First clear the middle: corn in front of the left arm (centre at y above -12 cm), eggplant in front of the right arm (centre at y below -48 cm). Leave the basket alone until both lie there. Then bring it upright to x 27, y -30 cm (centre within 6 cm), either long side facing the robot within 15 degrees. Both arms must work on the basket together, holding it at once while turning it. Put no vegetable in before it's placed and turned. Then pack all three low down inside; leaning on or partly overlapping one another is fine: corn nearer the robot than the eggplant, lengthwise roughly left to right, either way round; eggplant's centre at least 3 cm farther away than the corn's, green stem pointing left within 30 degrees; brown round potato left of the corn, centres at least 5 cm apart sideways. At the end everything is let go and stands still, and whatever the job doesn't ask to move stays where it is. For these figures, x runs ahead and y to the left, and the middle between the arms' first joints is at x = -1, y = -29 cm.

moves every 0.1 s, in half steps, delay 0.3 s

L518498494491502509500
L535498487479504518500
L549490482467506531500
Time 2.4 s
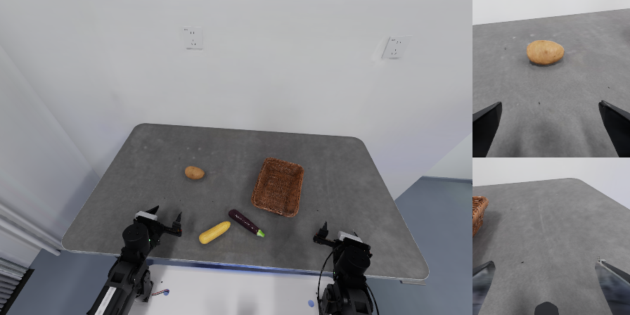C547 R596672331534527590593503464088 L441676344523529593597504475089

L556490479457508540500
L558492477452514542500
L554496475448516543500
L554498473445520539500
L554500471443524537500
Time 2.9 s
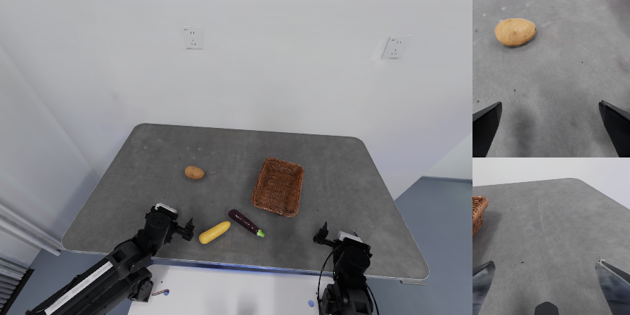C547 R596672331534527590593503464088 L455674339522561576589519459089

L557500469441528535500
L559498465441532533500
L561498463440534529500
L563496460440536525500
L553496463449530519500
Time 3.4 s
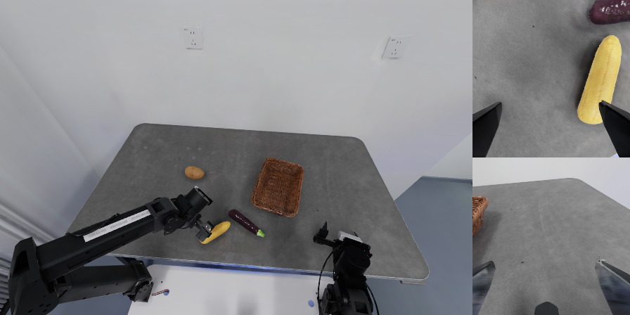C547 R596672331534527590593503464088 L470672334510592537572519433089

L541496466459524514500
L520498478477514508500
L505500488490506505500
L497500492
L500500496
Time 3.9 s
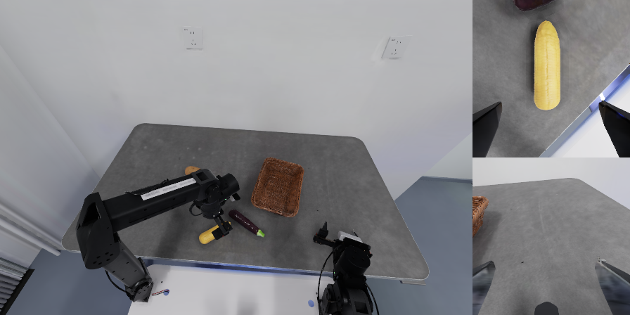C547 R596672331534527590593503464088 L483671329502600503555501417089

hold
hold
hold
hold
hold
